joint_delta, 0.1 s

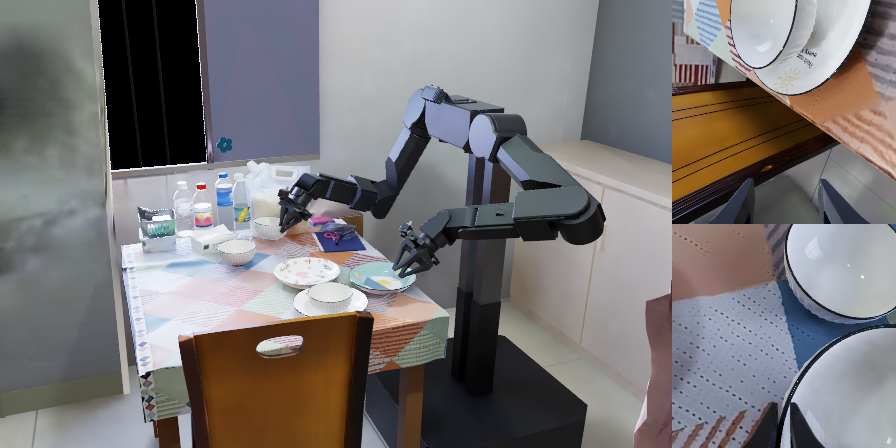R joints -20 18 11 -95 -18 20 68, 510 -191 96, 63 21 -75, 50 -85 18, 6. L joints 5 -72 -42 129 0 -1 -51, 332 308 137, 78 1 -63, -61 -23 -76, 33. Camera 974 1634 796, -31 -89 -34, -94 33 0

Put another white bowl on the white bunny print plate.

R504501495485494500494494 L500494500503505497497501
